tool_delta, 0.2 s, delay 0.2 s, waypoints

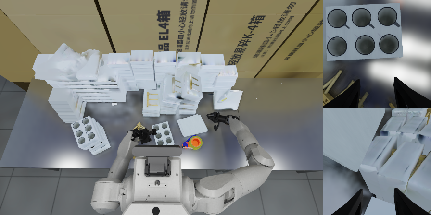R 379 1376 543, -82 44 37, -41 -90 17, 39. L -106 1321 349, 45 89 12, 23 1 -97, 45. Camera 1501, -1 91 41, 100 1 0

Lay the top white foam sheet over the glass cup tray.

R501480484506500500504 L500500500500500500501
